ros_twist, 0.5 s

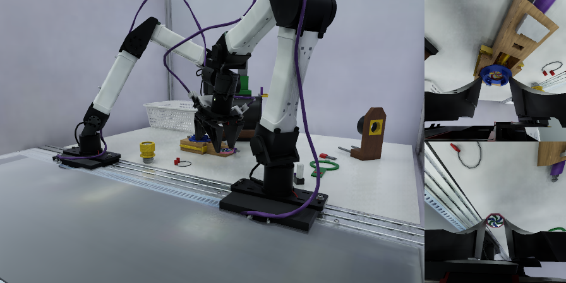R 118 -105 76, 10 24 -96, 93 -36 1, 45. L 284 70 57, 0 -1 -100, -94 -34 0, 68. Camera -598 -497 284, 83 50 -23, 51 -86 0

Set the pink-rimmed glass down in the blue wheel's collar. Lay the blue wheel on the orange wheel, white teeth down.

right_twist: {linear: {x: 0.000, y: 0.000, z: 0.000}, angular: {x: 0.00, y: 0.00, z: 0.00}}
right_gripper: {position: 0.000}
left_twist: {linear: {x: 0.000, y: 0.000, z: 0.001}, angular: {x: 0.00, y: 0.00, z: 0.00}}
left_gripper: {position: 0.067}
